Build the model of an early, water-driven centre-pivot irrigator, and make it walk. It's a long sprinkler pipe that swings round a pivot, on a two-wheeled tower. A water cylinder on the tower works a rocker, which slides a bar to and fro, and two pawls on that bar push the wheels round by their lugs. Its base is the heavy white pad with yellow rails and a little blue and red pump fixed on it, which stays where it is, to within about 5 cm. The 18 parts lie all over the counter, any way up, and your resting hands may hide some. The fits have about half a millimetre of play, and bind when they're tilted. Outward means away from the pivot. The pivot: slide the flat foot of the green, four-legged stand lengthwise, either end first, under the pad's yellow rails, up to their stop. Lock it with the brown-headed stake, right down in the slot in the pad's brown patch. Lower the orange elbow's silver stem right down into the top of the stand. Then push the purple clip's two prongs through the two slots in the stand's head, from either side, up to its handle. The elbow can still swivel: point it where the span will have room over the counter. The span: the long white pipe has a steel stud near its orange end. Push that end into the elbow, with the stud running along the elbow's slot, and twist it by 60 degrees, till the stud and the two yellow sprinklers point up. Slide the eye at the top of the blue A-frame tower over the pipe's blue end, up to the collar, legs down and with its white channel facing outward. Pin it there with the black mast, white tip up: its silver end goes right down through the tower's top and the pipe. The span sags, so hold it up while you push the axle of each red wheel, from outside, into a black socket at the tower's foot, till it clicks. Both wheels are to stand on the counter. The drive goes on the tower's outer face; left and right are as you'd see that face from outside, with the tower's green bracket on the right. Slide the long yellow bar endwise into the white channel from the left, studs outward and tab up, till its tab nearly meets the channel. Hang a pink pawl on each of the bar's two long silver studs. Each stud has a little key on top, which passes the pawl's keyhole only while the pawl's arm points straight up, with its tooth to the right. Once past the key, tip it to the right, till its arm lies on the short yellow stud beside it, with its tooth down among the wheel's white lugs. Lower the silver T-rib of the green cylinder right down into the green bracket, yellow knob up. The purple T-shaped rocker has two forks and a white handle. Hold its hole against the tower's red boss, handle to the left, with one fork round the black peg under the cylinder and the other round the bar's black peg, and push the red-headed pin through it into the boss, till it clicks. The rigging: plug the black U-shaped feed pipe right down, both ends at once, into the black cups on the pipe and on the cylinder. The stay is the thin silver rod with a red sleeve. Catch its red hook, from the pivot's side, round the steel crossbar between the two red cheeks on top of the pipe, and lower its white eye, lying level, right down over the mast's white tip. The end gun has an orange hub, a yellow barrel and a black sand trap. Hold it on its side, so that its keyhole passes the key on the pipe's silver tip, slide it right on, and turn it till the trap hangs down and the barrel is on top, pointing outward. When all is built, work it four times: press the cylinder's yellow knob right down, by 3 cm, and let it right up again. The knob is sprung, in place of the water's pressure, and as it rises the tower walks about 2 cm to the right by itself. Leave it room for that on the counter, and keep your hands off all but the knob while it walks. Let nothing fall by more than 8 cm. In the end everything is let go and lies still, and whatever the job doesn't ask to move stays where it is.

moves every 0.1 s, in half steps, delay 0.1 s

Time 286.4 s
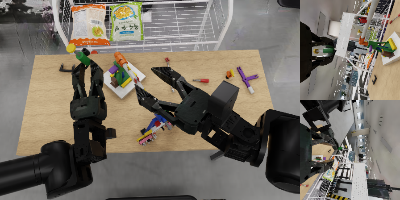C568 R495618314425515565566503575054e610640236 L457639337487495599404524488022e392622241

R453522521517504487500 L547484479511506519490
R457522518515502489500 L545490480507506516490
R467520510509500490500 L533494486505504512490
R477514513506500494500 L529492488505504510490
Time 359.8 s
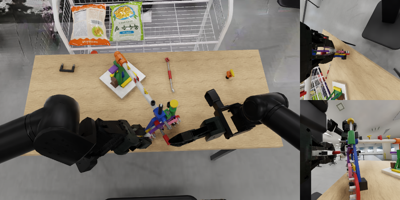C568 R516679286405499468500600497013e606627259 L499684293546586523447507584013e399619254

R500500502
R498500504
hold
R498500502
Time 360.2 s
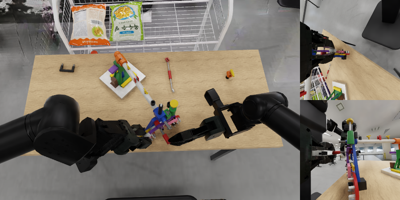C568 R516679287405499468500600497013e605627259 L499684293546586523447507584013e399619254

R498500502
R496500504
R496500506
R496500506
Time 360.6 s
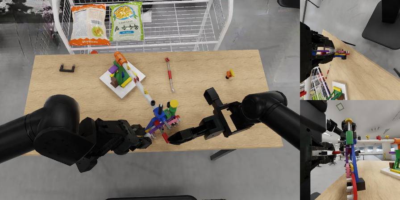C568 R515679288405499468500600497013e605627260 L499684293546586523447507584013e399619254

R496500508
R494500508
R491500510
R500500500
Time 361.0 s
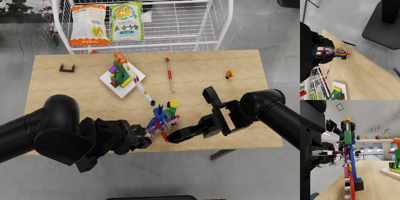C568 R515679289405499468500600496013e603627261 L499684293546586523447507584013e399619254

R500500500
hold
hold
hold
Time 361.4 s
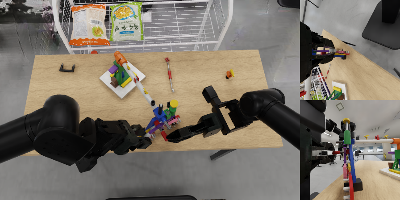C568 R514679289405500468500600497013e603627261 L499684293546586523447507584013e399619254

R498500502
R496500504
R496500508
R494500508
R493500510
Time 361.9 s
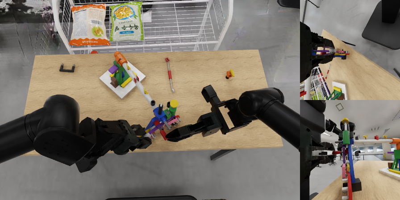C568 R514679290405499468500600497013e602627262 L499684293546586523447507584013e399619254

R493500510
R500500500
R500500500
hold
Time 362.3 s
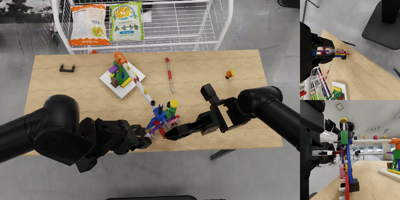C568 R513679291405500468501600497013e601627263 L499684293546586523447507584013e399619254

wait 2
R498500502
R496500504
R496500508
R496500508
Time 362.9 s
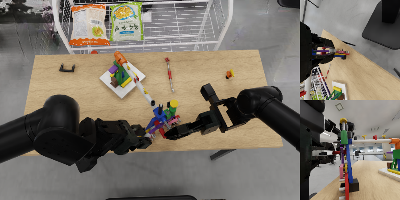C568 R513679292405499468500600496013e601627263 L499684293546586523447507584013e399619254

R500500500
R500500500
hold
hold
